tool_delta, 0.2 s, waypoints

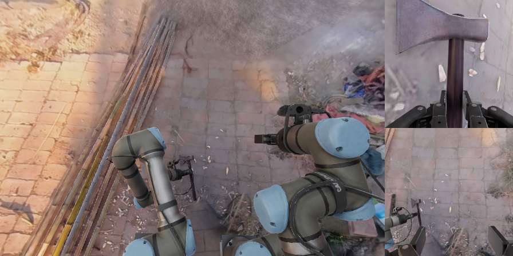R 274 571 295, 0 89 46, 100 2 -4, 87. L -26 1289 404, 63 70 32, 73 -68 7, 26. Camera 1353, -1 86 52, 100 1 0

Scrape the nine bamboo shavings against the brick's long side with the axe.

L506473474500501499474
